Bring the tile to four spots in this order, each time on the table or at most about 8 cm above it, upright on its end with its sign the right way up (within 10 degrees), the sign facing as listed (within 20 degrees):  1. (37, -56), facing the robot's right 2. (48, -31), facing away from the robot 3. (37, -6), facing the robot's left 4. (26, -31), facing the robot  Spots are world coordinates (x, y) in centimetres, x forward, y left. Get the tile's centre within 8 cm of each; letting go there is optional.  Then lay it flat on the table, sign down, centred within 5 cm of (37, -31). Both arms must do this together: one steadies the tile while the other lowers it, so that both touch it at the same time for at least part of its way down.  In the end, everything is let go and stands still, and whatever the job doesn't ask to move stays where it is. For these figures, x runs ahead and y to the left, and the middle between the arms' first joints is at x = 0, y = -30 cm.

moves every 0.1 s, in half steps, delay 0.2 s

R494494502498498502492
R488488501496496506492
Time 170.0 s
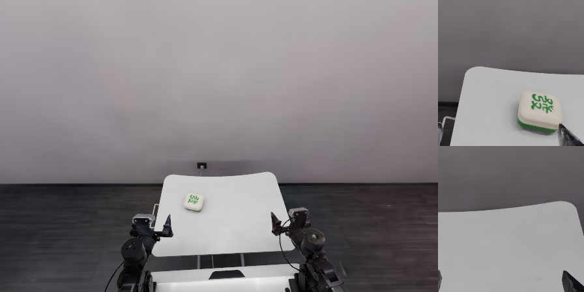C546 R572689334474530592596521520088 L440685329511524596599486493088

R469474510491492513495
R455464517489488519500
R420486533482484529500
R391512545476480535500
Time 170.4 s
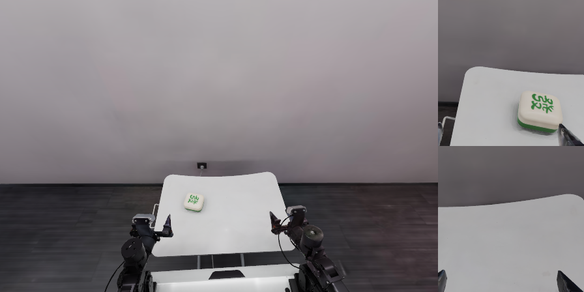C546 R567687335468536588593527523080 L440685329511524596599486493088

R377528551472482536500
R372524556474484538500
R370522558472484538500
R368522556468484536500
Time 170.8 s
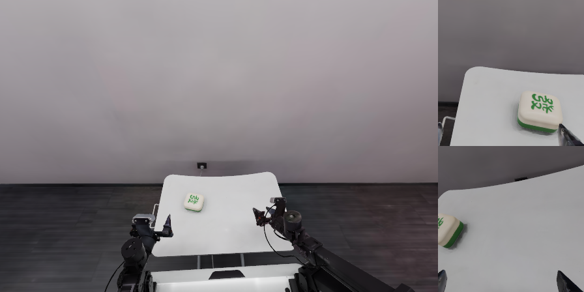C546 R545696343450548572583549525080 L440685329511524596599486493088

R367528550464484532500
R369536544460484530500
R371546540456484525500
R370554536452484523500
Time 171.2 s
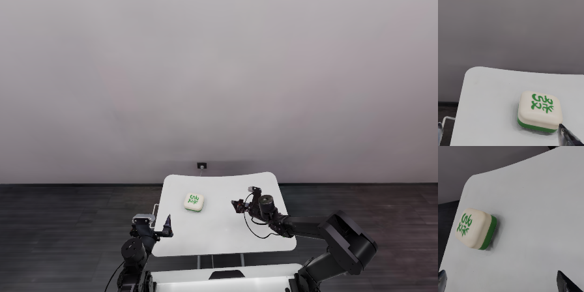C546 R523703352436552557572567519080 L440685329511524596599486493088

R372566528449486519500
R375572520447486515500
R395564512455488509500
R418554505462490506500
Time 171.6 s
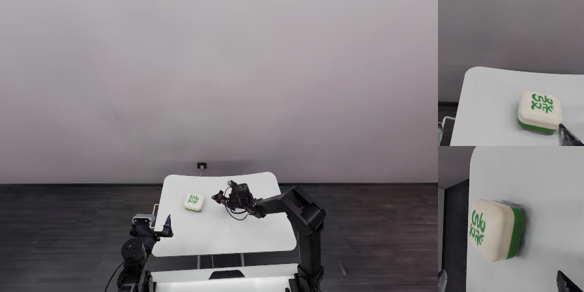C546 R495717362424557531560580500080 L440685329511524596599486493088

R446536499474494504500
R466524496482496503500
R482508495490498501500
R492500496494498502500
